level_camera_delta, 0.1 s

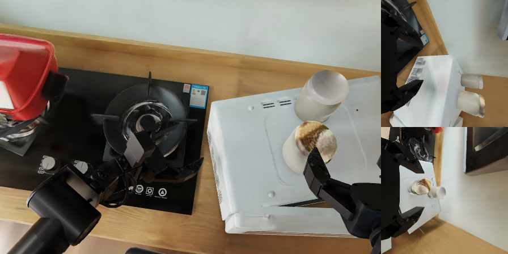R 255 505 159, 5 60 80, 100 1 -7, 103. L 9 752 261, 76 41 50, 55 0 -83, 103. Camera 890, 0 93 37, 100 0 0

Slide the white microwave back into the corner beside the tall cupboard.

L501502497499500500500
